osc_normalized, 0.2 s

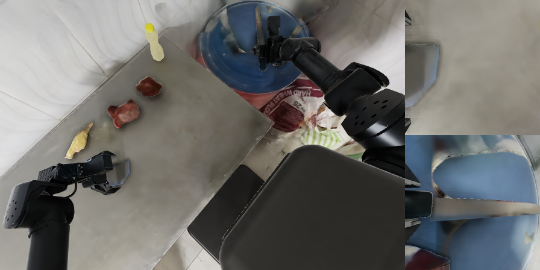R 405 -635 -102, 40 -40 -83, -70 -71 1, 41. L 456 182 13, -26 -39 -89, -83 55 0, 101. Camera 192 28 763, 17 -19 -97, -75 -67 0

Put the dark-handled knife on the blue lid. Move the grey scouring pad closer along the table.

[0.007, -0.035, -0.056, -0.006, 0.008, -0.019, 0.62, 0.000, -0.006, -0.009, 0.000, 0.000, 0.000, -0.91]
